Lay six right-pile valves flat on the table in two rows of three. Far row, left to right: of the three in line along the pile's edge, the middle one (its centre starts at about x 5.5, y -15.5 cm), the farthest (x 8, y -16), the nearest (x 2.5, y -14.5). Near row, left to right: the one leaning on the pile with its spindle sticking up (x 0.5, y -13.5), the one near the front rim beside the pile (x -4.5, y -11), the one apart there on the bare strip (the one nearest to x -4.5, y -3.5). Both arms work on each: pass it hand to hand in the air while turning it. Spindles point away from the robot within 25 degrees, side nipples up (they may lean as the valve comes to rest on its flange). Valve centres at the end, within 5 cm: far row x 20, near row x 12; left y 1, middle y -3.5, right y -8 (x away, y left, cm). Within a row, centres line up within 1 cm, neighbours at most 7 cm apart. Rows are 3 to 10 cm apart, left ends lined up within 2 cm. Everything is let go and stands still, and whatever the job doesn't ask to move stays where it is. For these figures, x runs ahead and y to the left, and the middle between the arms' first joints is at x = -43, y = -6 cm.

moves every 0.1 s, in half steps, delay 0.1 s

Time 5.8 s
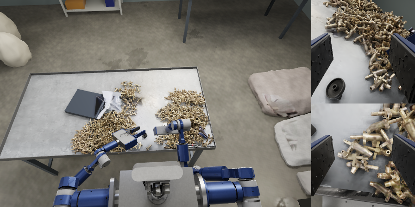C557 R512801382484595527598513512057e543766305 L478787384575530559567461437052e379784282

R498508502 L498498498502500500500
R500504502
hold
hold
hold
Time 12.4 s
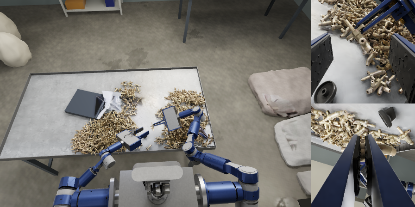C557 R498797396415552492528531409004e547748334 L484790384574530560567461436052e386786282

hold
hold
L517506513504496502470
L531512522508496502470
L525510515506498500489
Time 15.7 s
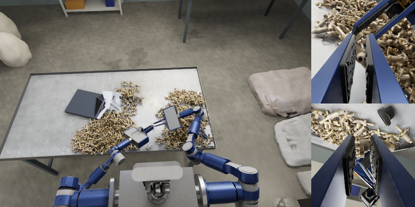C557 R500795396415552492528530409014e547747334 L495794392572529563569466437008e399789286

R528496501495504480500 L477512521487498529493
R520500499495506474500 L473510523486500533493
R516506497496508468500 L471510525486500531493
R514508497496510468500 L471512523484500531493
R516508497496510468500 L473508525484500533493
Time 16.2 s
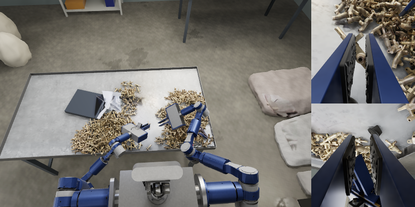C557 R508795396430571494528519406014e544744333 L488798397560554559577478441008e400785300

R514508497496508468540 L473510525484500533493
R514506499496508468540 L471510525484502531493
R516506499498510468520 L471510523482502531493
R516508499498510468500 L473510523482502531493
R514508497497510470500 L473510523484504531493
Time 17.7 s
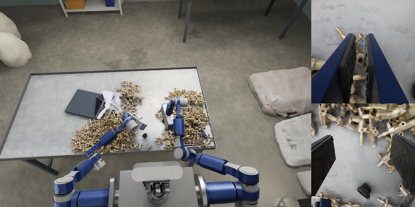C557 R518799395494600501534503406056e535738327 L473813408520592533580504440008e411762333

R502500500508396498500
R500502498506396498500
R500502500506398498500
R502500500506396498500
R502500500506396498500
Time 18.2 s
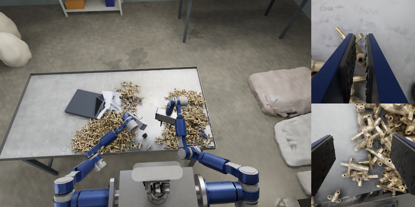C557 R518799395494600501598506480056e541744330 L474813408520592534579504439008e412763332

R502500502506396498500
R502500502506398498500
R502500502506398498500
R502502500506396498500
R502500500506396498500
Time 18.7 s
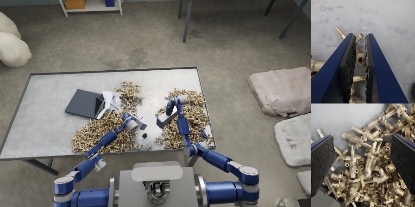C557 R518799396494600501568503574056e550748335 L474813408520592534579504439008e412763332

R502500500506396498500
R502500502508398498500
R502502500506398498500
R502508500502442498500
R502514502500490500500
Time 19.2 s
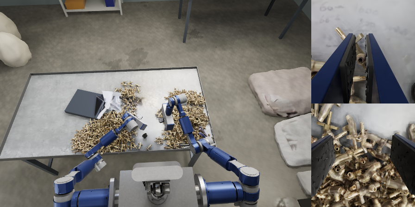C557 R517799395494600501480497598056e558749339 L474813408520592534579504439008e412763332

R500514500
R500512500
R500510500
R500510500
R500512500
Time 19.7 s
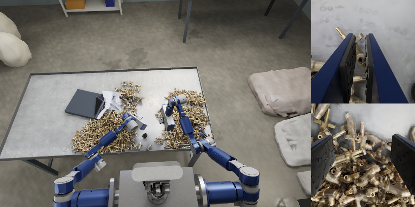C557 R517802396494600501478497597056e559750339 L474813408520592534579504439008e412763332

R500510500
R500504500
hold
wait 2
L500504500
L502508500
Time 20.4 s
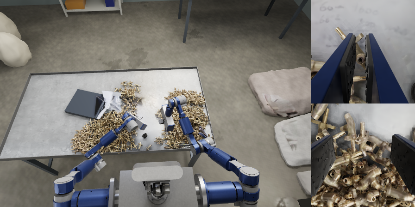C557 R517804396494600501478497597056e559750339 L474813408520592533579504439008e412763332

L502510502
L502508502
L500506500
L500508500
L502506500
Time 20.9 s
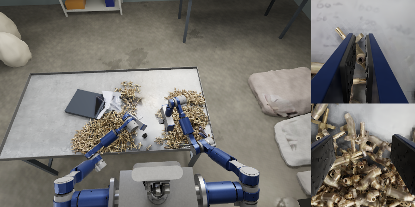C557 R517804396494600501478497597056e559750339 L474815408520592533580504440008e412763332

L502506500
L500508502
L500508502
L500500500
L500500500
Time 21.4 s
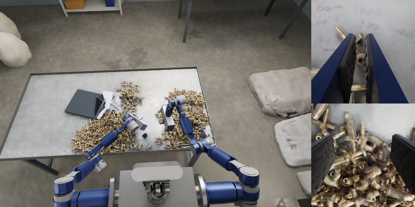C557 R517804396494600501478497597056e559750339 L474816410520592535580505440008e412764331

hold
L500500498
L500498498
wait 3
R484514497500500500460
R470528493500502500460
R480518493500502500482
R486516497498500500495
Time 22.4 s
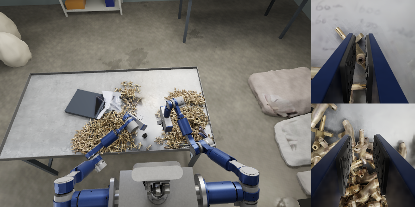C557 R515807395494600501479498598019e558750338 L474816409520592534580505440008e412764331

R486524497
R488518497
R492516498
R496516500
R498516500
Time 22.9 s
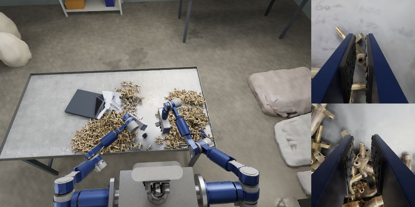C557 R512812395494600501478498598016e556750337 L474816409520592534580505440008e412764331

R498512500
R498510500
R500510500
R500510500
R498510500
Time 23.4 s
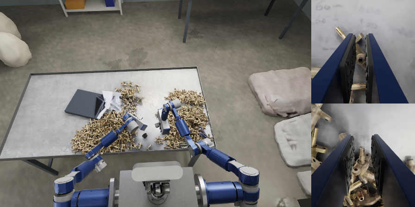C557 R511815395494600501478498598016e556750337 L474816409520592534580505440008e412764331

R498506498
R500502498500502500484 L500500500500500500516
R500500500500502500484 L500500500500500500516
L500500500500500500506
hold
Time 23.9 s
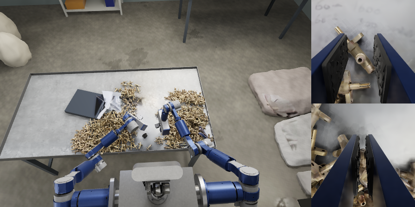C557 R511817394494600500479498598005e556751337 L474816409520592534580505440023e412764331

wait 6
R492486502500496502496 L494472500
R482470505502492502496 L490444500500502500500
R482460505502486506496 L490444498502510502500
R486454501502482508496 L492450496504516504500
R492458502503492512496 L498464494506524504500
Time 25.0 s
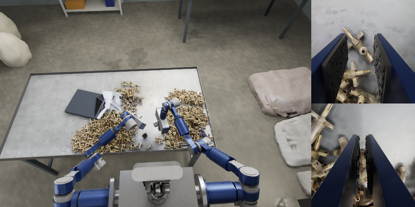C557 R508810395491600500471497596005e555749338 L473808408521592533576505436023e411761333

R494466502503500516496 L506474492506532506500
R496476500499512516496 L508478490508534506527
R494484500497522518496 L510478491508536506527
R494488502495526520496 L510480491508536506508
R494490500493526520496 L510478491510536506500e496494504
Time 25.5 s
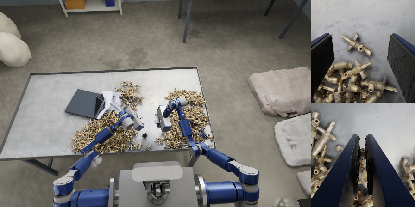C557 R506802395476597502481493598005e557753336 L474801405526592531552514416050e406758336

R494490500493526520496 L510480491510536506500e498496502
R494490500493526520496 L513482489508534506500
R494492502493526520496 L511482489510534506500
R492492500491526520496 L510480491512536505500
R496496500475556513496 L510480491510536504500
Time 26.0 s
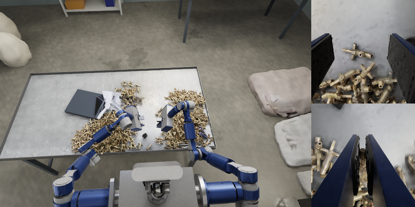C557 R505800395460591504508499600005e556758331 L477795402531590530519525405050e404755338

R500500500458586506496 L510480491510534506500e502496504
R500500500454594504496 L512480491512534507500e504500500
R498500500454594506496 L512480491512534505500
R496500498456592506496 L510480491512534505500
R498500498454592504496 L510480491512534505500
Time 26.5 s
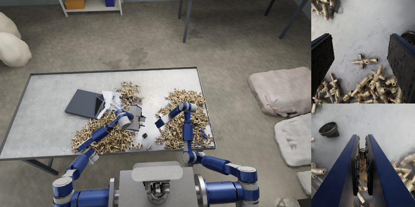C557 R504800396457590504576534556005e547755327 L481790400536589528485535407050e403753339

R500500498454594506496 L510480491514534505500
R500500500456594506496 L510480491514536505500e504500500
R496498500456592504496 L510480491514534505500e508502500
R498498498454592504496 L513482489514534505500
R500498500454592506496 L512480491514534505500
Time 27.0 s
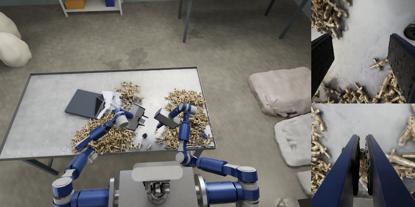C557 R505800395457590504581540457005e537747323 L484784397541587526454545423050e401751340

R498498500456592506496 L513480489514534505500
R498498500456592506496 L512486493514530503500
R498498500454594506496 L512492495512526503500e508506498
R498500500458584504496 L512504499508518502500e516514495
R498500500468566502496 L514514501504510500500
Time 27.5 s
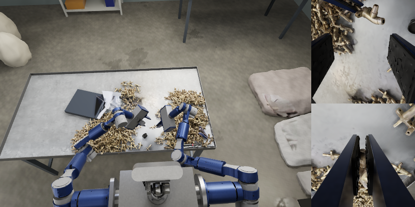C557 R505800395456590504509509401005e530738322 L487780395546585524434551445050e400749341

R500498500474554503496 L512514503502506500500
R500498500486532501496 L508508502
R496498502492518510496e506514500 L504502500
R492498500489520517496e508518502 Le512512495
R496498500489522517496 Le512512495
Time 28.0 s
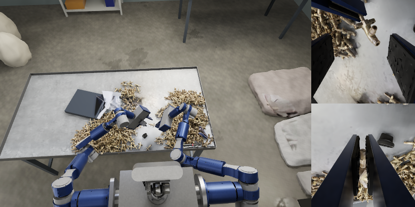C557 R503799395452588504472489405005e529735321 L489782396547585524431552449050e402750340

R494496502489522519496
R494498502489522519496
R494500502487520517496
R494500500485520519496
R494502500485520519496e508518502
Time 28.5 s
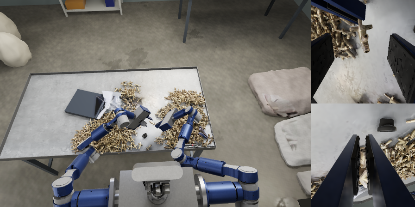C557 R502799395439579506456472414005e530737322 L489783395547585524431552449050e404752340

R494504502485520519496e510520502
R496506500485518519496 Le508508494
R498502500492510510496 Le508508496
hold
hold
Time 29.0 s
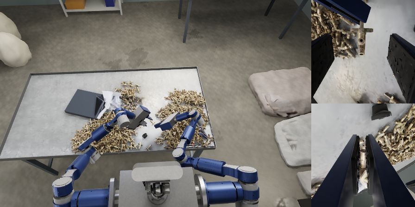C557 R500799395429570507449456426005e531739323 L489783396547585524431552449050e405753339

hold
L503520514502502500474
L509534524502502498474
L507526518502500498491
L507522512
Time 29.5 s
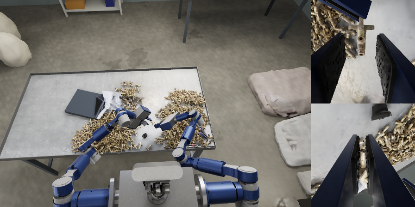C557 R500799395429570507449456426005e531739323 L490787399547585524431553450027e405754339

L509522510
L510520506
L508514506500502498500
L506512504
L506510502
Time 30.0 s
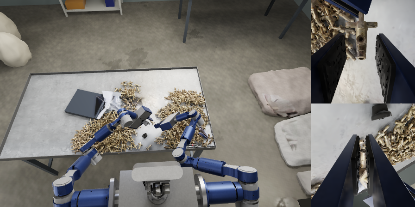C557 R500799395429570507449456426005e531739323 L492792401548584525431554451027e407755338

L506510502
L506508502
L504508502
L504508502
L502506500500500500474e512508495
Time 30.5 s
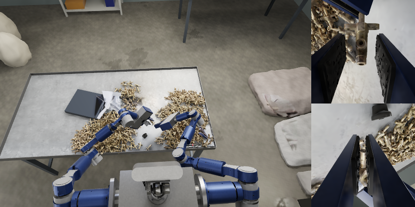C557 R500799395429570507449456426005e531739323 L493794402548584524432554451027e408756338

L502502500500500500474e510508495
L500500500500500500491
L500498500500500500491
L500500500500500500491
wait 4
R500500500500500500514
R500500500500500500510
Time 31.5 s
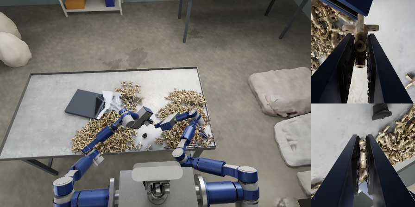C557 R501800395429570507449456426008e531739323 L494794402548584525431554451010e409757337

hold
hold
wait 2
R522484499
R544468498
R558468501 L500500500480466491491
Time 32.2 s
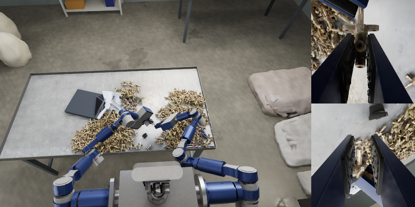C557 R503797395429570506450456425015e532739324 L494794402548584525431554451010e409757337

R562474501 L500500500461434480491
R548482502 L502500498471448485491
R520492501534468498500e522534501 L502502498467442482491
R504498500568434493500e526554493 L500500500453418476491
R500502500575428492500 L500502498449412475491
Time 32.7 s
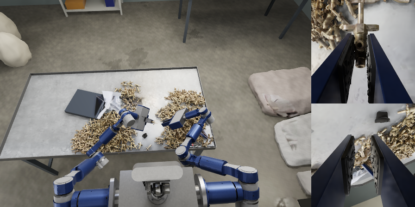C557 R513791395429570507464472411015e537743327 L494795402548584525480538410010e416761333

R502504500573428492500 L502500498449414473491
R502502500573428492540 L502500498449414473491
R502502500573428492540 L502500498449412473491
R502502500575428492518 L504500498449414473491
R502502500575428492500 L502502498449414473491
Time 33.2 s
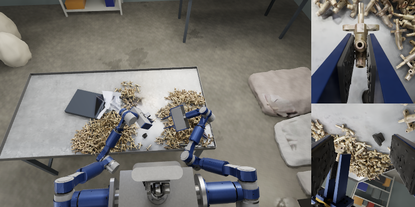C557 R514791396429570508532543415055e546756326 L494794402548584525562487423010e430764327

R502502500575428492500 L485512515474440493491
R502502500573428492500 L466522532497468514491
R502504500573428490500 L460522538505474518491
R502500500575428492500 L460522540505474518491
R502500500575426492500 L460524540505474518491
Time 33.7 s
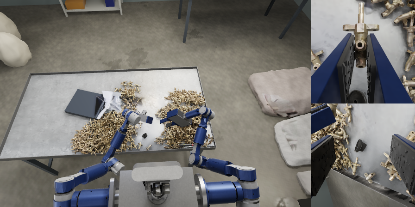C557 R514791396429570508570571501055e560766326 L487799408534588533590480462010e437764324

R502502500575428492500 L462522538507474518491
R502502500575428492500 L462522538507472518491
R502502500573428492500 L460522540507472516491
R510506500551456484500 L462524536507474512491
R518510501531488480500 L466526530507474510491
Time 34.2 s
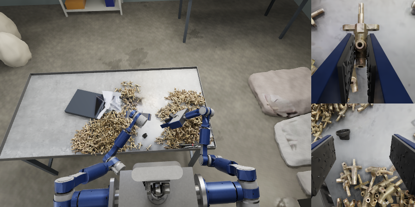C557 R514792396430571509545534582055e574771327 L476807418509590543599497487010e439763325

R518512501525496479500 L477532521506476506491
R518512501525494477500 L485536515504480502491
R518510503525494477500 L492544508502488500491
R518510503523494477500 L498546502
R510506500513496487500 L500526502
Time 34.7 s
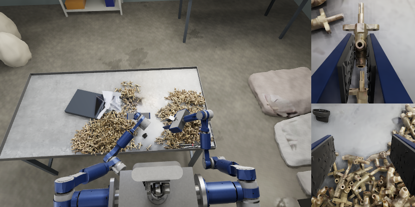C557 R519794396445580523543503590055e578775324 L472815424498587549600500504010e440762325

R510506500513496487500 L500506500
R516510501519494479500
R518510501521492475500
R518510501519492473500
R514514503517492475500
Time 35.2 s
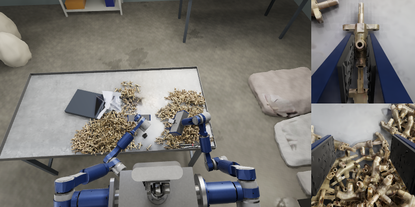C557 R523797396459585534536481591055e582776322 L472819423498588547600501504010e439763324

R510516506515494479500
R506508504509498488500
R502506504
R500510506502498498500
R498510504
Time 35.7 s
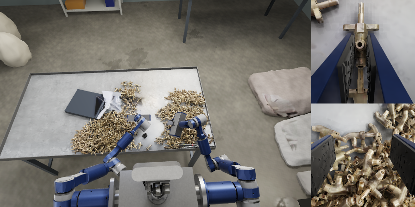C557 R524799398468586541529468590055e584776322 L472819423498588547600501504010e439763324

R498510504
R498510504500500498500
R498510504
R500506504502500498500
hold
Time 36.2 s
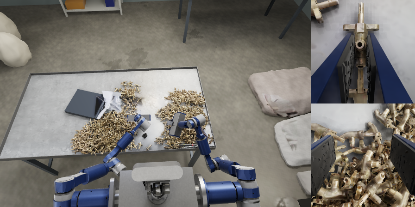C557 R524802399469586541528467590055e584777322 L472819423498588547600501504010e439763324

hold
hold
hold
R492516508501494512460 L498502502
R483532515505490524460 L498504504
R485536515505494520481 L498504504
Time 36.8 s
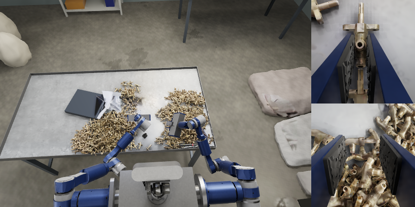C557 R522804400463583542527466590026e585778320 L472819423498588548600500504010e439763324

R487528513503496514494 L498504502
R490520507500496510500 L498502502
R492516508 L500502502
R492514508 L500504504
R494512506 L498502504
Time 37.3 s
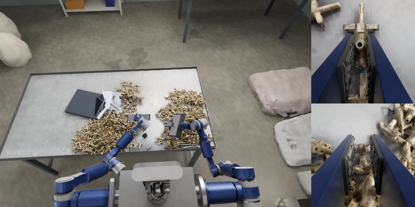C557 R520811403454578541527468591015e589781315 L471819424498588548600501504010e439763325

R494510506 L498502502
R494508506
R496508504
R496508504
R494508504
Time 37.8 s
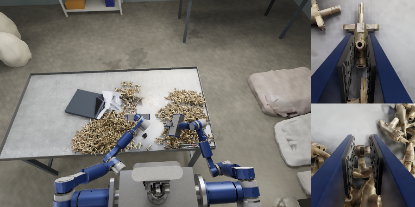C557 R519813404454578541528468591014e588781316 L471819425498587548600501504010e439763325

R496504502
R498502500502500502486 L500500498500500500516
R500500500502500502486 L500500500500498500516
L500500500500500500506
hold
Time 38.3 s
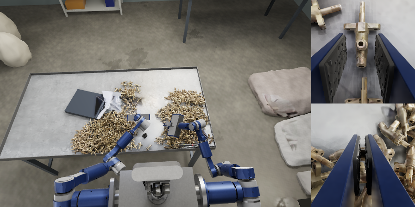C557 R517814405453577542528468590004e587781315 L471819424497588548600501504025e439763325

hold
hold
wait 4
R492486500 L496476500
R486470499 L492452500
R486466499496504502497 L495444490496504496500
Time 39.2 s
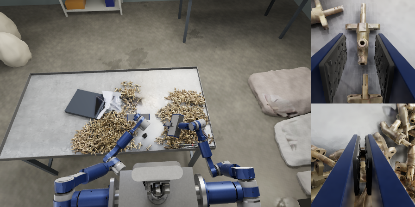C557 R517813405453578541528468591004e587781316 L470816424497588548600501504025e439763325

R486464501492506504497 L497444482494508492500
R488468501488510509497 L510450468495514488500
R488472499483514511497 L518456457493520486500
R484480497479510511497 L524456453491524482525
R476486497475506513497 L529462449491526482525
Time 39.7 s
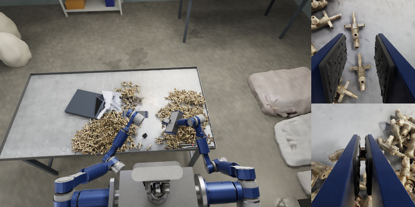C557 R513804404451579537537481591004e581777321 L473801417513589543599490491034e438763325

R486492499486502507497 L517478471495514490507
R482494499484496507497 L517476471495514488500
R472498497474494509497 L526466455493522482500
R480496499484496505497 L517478471496514490500
R480494497484496507497 L517478471497514488500
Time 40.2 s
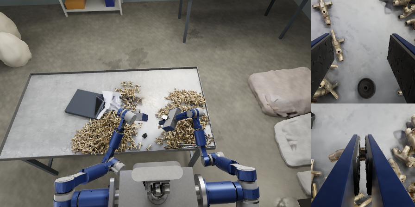C557 R508803403445581520537502593004e576770328 L478794407532589533594476475050e437764324

R474498495476494509497 L524468457495520482500
R480500497484496505497 L515478471497514488500
R482498499486496503497 L513482475498512492500
R482498499482496505497 L517478471496514490500
R484498499484496505497 L515480473496512490500
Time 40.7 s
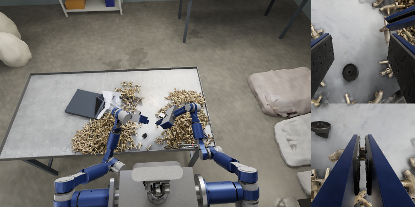C557 R502803403440580504533520592004e572763335 L483787398546586525586465463050e437765324

R486496499490496504497 L511482481498510490500
R492496500 L507492488498506494500
R498498500468536498497 L502498496524540509500
R500500500440574497497 L500500500549578520500
R498500500436582497497 L500500500555588523500
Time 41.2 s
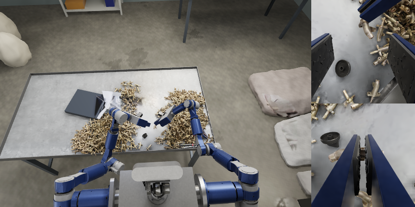C557 R500802402438579497548541578004e569758338 L485785394552583519572470438050e434765324

R498500498434582499497 L498500500555586521500
R498500500434580497497 L498500500553586521500
R498500500436580497497 L498502500553586523500
R500500500436582497497 L498500502555586523500
R498500498434580499497 L496500502555586521500
